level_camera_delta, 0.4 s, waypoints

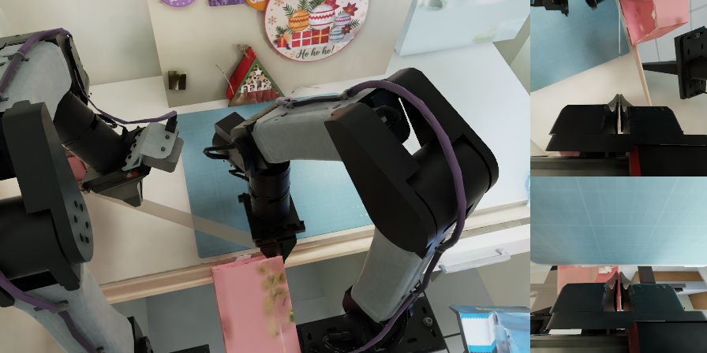R 30 697 278, 4 98 -18, 97 0 22, 3. L -182 602 337, 53 83 -16, -13 -11 -99, 1. Camera 706, 1 85 53, 100 -2 0

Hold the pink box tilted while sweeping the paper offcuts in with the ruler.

R504510477514502504497 L495490446496465501499
